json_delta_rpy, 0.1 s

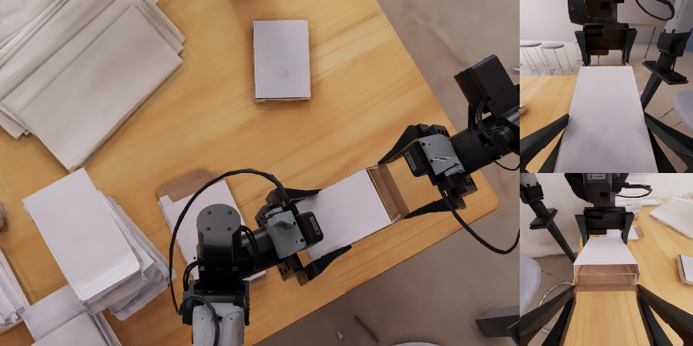R 292 -164 104, 9 86 -49, 99 -12 -3, 82. L 305 -54 80, -12 -97 -23, -99 12 3, 86. Camera 206 120 1264, 17 -11 -98, -52 -86 0

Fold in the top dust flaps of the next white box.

{"right": {"position": {"x": 0.1, "y": 1.3, "z": -0.2}, "rotation": {"roll": -1.7, "pitch": 0.3, "yaw": -0.1}, "grip": 0.80}, "left": {"grip": 0.84}}
